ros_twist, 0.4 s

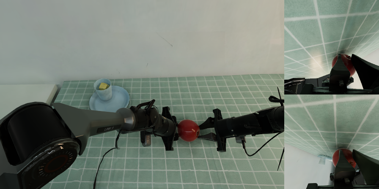R 295 -164 30, 23 61 -75, -97 14 -18, 30. L 303 -69 34, 29 -50 -81, 94 1 33, 31. Camera 10 33 570, 67 3 -75, 0 -100 -4

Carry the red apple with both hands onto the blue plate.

right_twist: {linear: {x: -0.001, y: 0.006, z: 0.011}, angular: {x: 0.00, y: 0.00, z: 0.00}}
right_gripper: {position: 0.030}
left_twist: {linear: {x: -0.004, y: -0.009, z: 0.015}, angular: {x: 0.00, y: 0.00, z: 0.00}}
left_gripper: {position: 0.030}
